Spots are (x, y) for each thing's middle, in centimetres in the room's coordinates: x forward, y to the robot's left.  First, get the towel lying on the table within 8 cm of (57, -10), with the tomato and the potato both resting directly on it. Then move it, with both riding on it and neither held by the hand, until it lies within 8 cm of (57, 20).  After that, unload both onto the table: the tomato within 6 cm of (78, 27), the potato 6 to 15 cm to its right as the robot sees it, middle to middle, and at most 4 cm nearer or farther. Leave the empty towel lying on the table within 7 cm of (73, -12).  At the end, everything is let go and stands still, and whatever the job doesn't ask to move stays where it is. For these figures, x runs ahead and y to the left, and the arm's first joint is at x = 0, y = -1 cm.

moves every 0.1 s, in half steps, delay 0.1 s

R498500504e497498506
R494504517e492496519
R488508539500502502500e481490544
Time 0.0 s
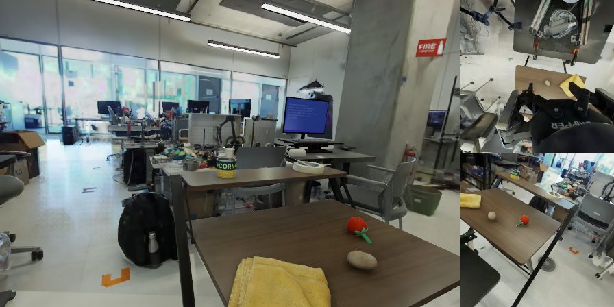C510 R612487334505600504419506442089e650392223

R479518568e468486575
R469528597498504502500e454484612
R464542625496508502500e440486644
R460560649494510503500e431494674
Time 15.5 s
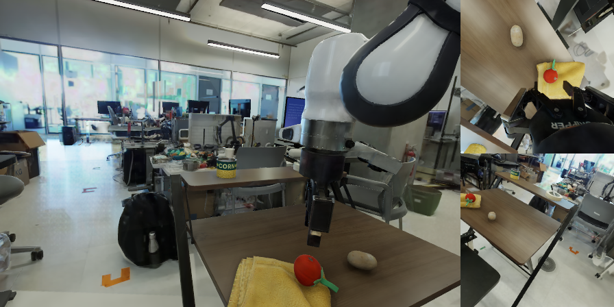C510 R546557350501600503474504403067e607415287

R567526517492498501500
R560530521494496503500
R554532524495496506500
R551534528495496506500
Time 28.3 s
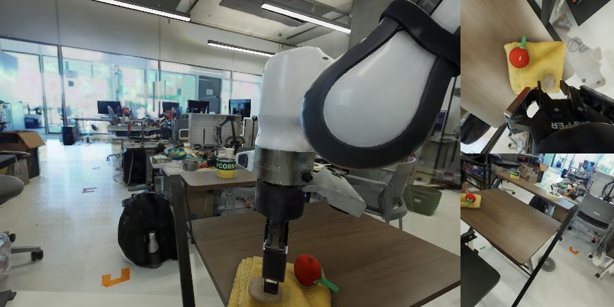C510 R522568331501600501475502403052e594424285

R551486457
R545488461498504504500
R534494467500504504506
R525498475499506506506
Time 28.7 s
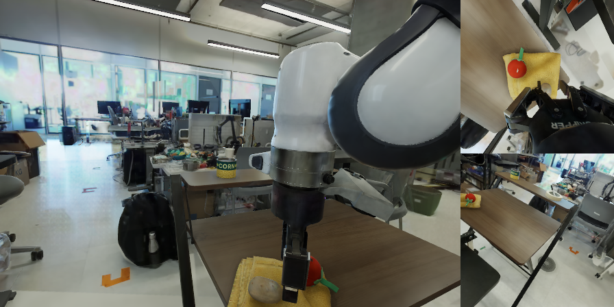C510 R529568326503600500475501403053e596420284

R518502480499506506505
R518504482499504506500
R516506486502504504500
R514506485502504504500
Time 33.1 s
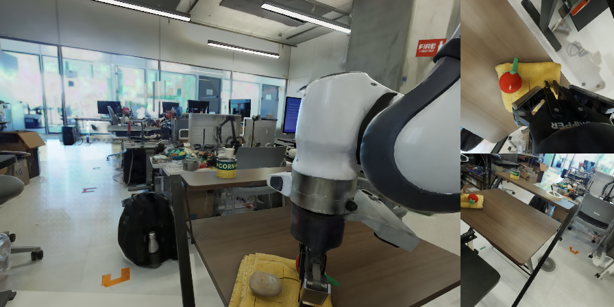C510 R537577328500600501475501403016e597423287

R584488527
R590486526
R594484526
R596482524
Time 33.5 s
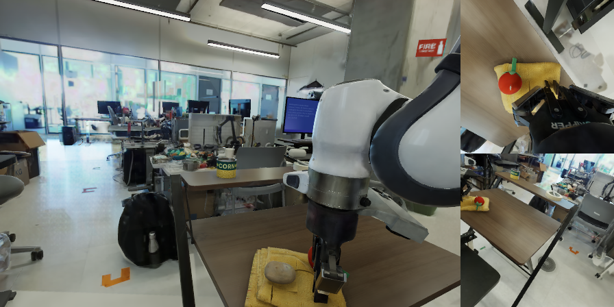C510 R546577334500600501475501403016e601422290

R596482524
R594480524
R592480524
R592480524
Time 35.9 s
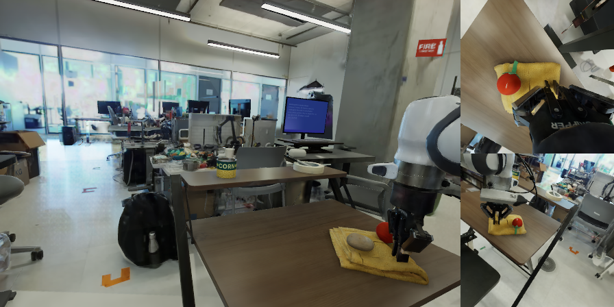C510 R601577364501600501475501403016e629420302

R516484502
R516484502
R516484502
R512484501
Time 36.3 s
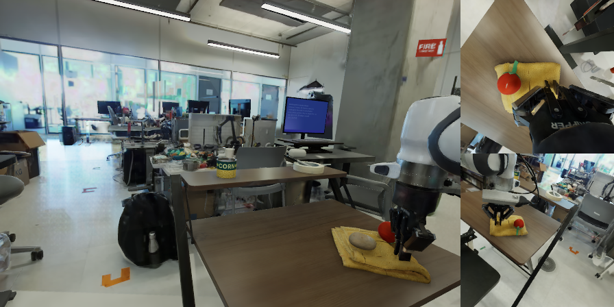C510 R603577365501600501475501403016e630421302

R508484499
R504486496
R503486494
R503486494
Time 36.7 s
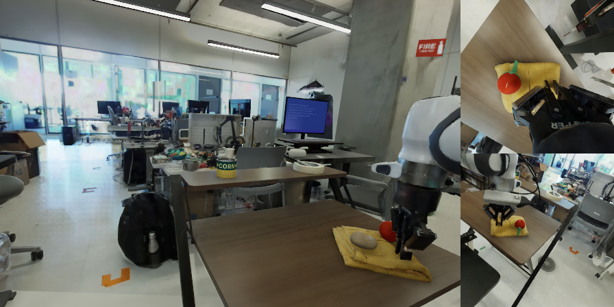C510 R604577365500600501475501403016e631420302

R503486494
R503486494
R503488494
R501490494
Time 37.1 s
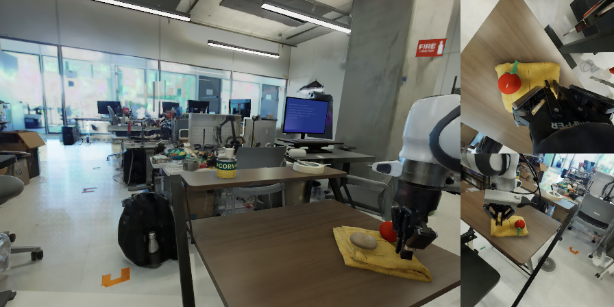C510 R604576365500600500474500403016e632420302

R501494494
R501496494
R501500492
R501500494
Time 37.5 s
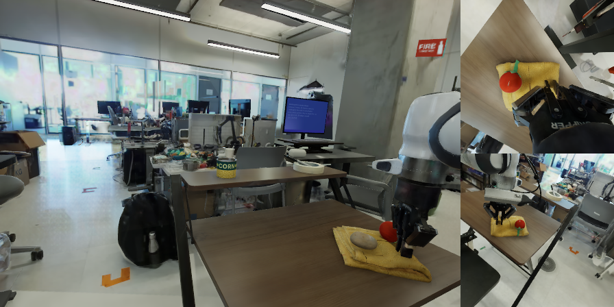C510 R604575365500600500475500403016e632419301

R501500494
hold
hold
hold
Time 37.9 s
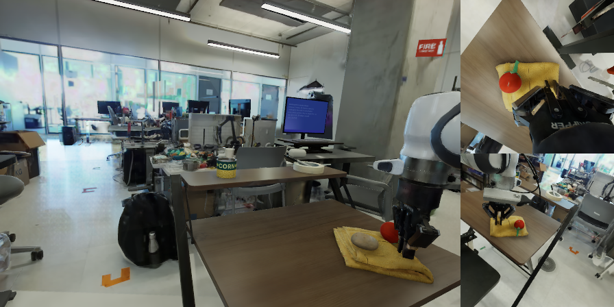C510 R605575364500600500475500403016e632419301

hold
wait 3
R500500504500500500519
R500500504500500500519
R500500502500500500519
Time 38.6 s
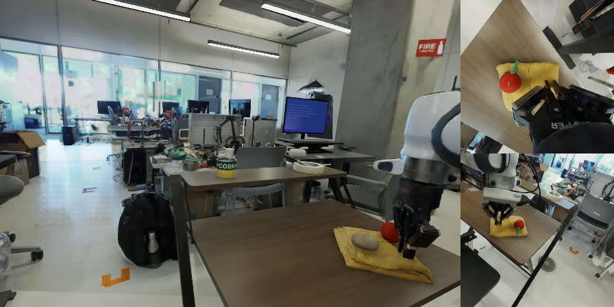C510 R605575364500600500475500403024e632419301

R500500502500500500511
R500474502
R500448502
R496442504500500500509
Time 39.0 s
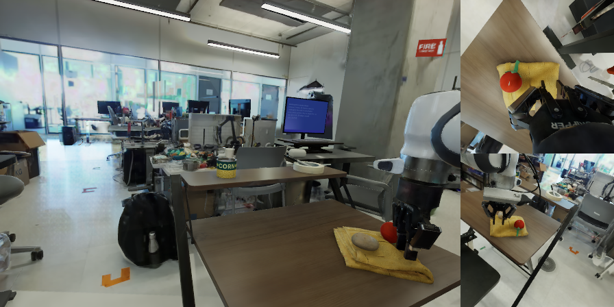C510 R604574365500600500475500403035e632418300

R496444500498500500509
R497470494496502500522
R499494490494502499514
R502514486494502501513
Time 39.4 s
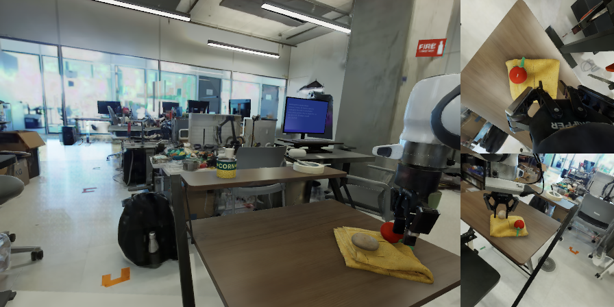C510 R604567367500600502475502403050e633415297

R502522486494502501500
R501526490
R499528494
R498526498
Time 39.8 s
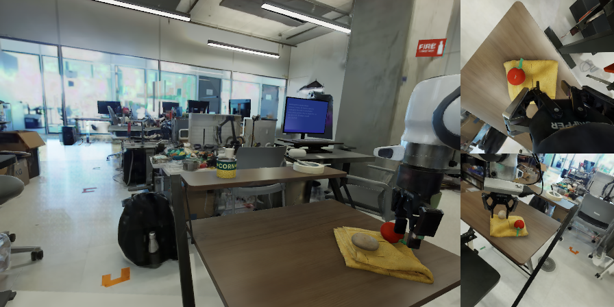C510 R604568365501600501475501403058e633415297

R498522500
R498518504
R497516506
R497514506
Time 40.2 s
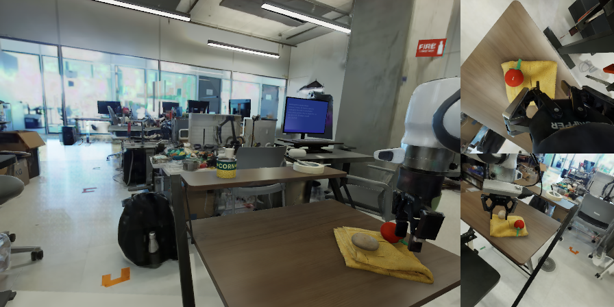C510 R604569365501600500475500403058e633415298

R497514506
R497514506
R497510508
R497506508
R497502508
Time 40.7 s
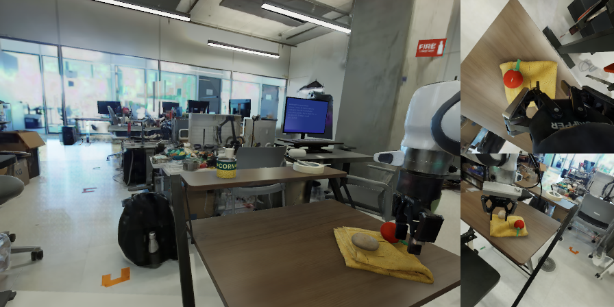C510 R604570365500600500474500403058e633416298

R498500504
hold
hold
hold
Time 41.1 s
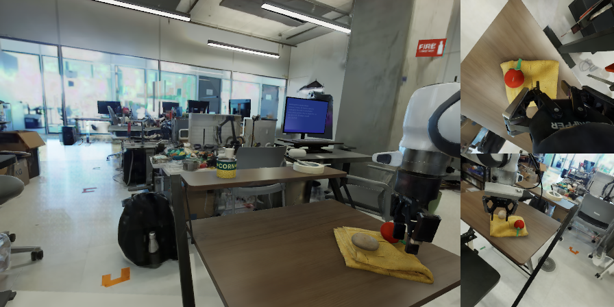C510 R604571366500600500474500403058e633417299

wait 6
R501512494
R499526490
R499536492
R499544494
R500534500
R502522504
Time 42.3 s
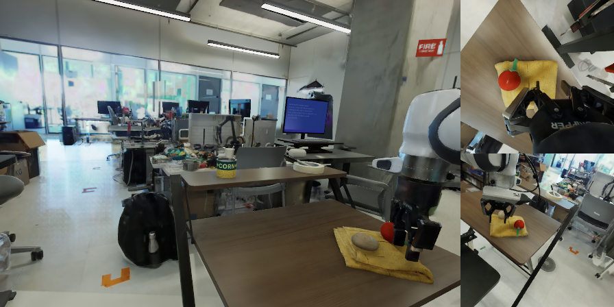C510 R603575363499600498474498403058e633419301

R503512508
R503506510
R503504510504502496460
R503504510504502496460
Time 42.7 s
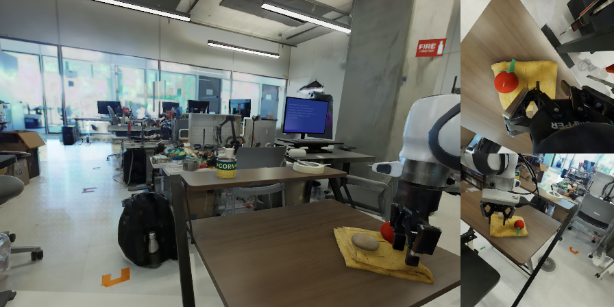C510 R603576363499600498474498403057e632420302

R501506508502502496460
R500506504502502498460
R500504502500502498464
R502502500500500498473
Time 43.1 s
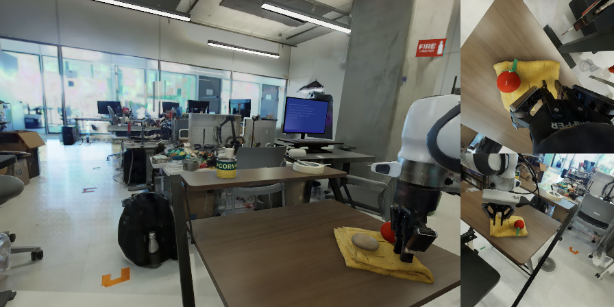C510 R603577364500600500474500403023e631420302

R502494500500500500482
R502486500500500500485
R494484495500500500485
R487486493500500500485
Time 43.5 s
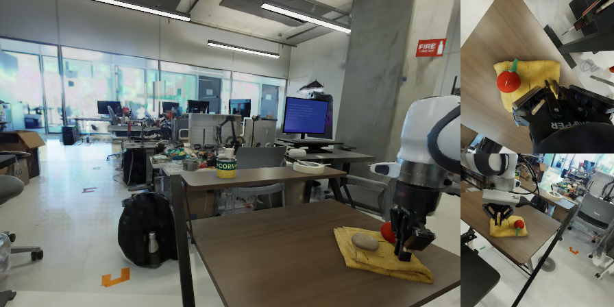C510 R603577365500600500474500404016e631421302

R471486485
R458486477
R443486470
R434486463
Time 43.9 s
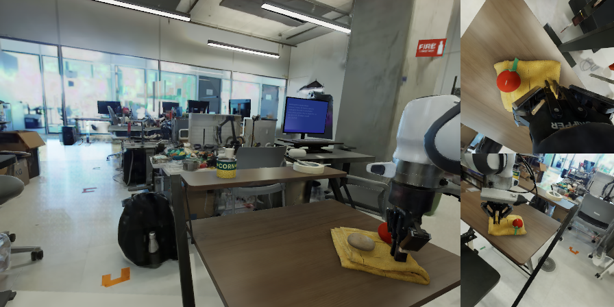C510 R599577363500600500474500404016e629421302

R430486460
R430486456
R432486456
R434488457
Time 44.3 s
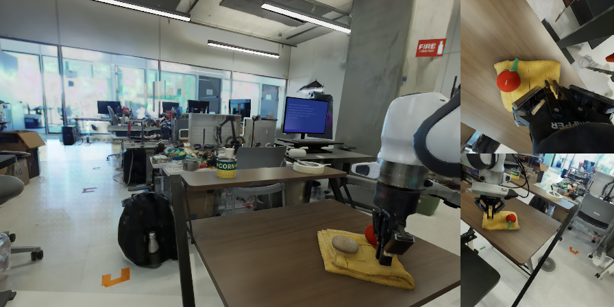C510 R587577359500600500474500403016e623420300

R436488457
R436488457
R436488457
R436488459
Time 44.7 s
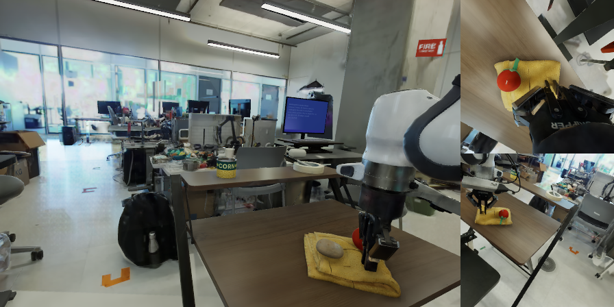C510 R575576353500600500474500403016e617420298

R436488461
R434490463
R433490465
R433492467
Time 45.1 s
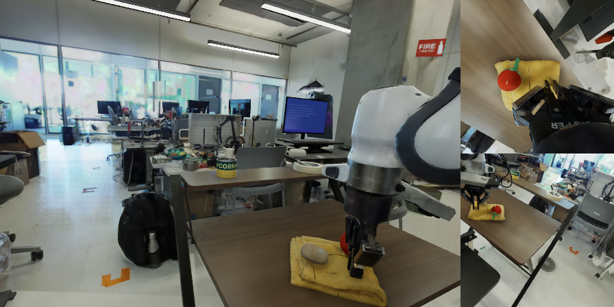C510 R564576347499600501474501403016e612420295

R454494477
R460496478
R466498480
R466498480
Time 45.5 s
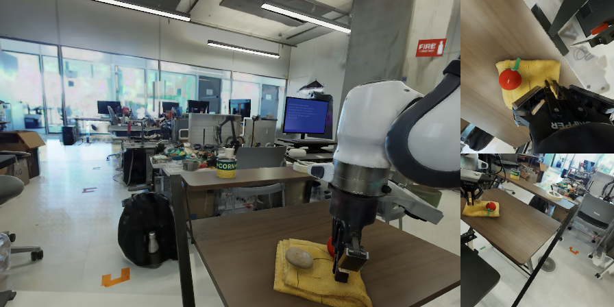C510 R556575343499600502474501403016e608421293

R475498485
R477496485
R481496488
R483496488
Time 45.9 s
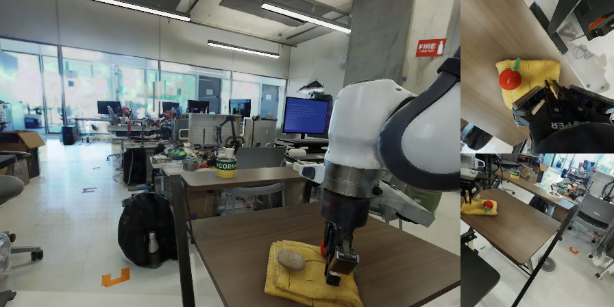C510 R552575342499600502474501403016e606421293

R483496486
R485496486
R485496486
R485496488
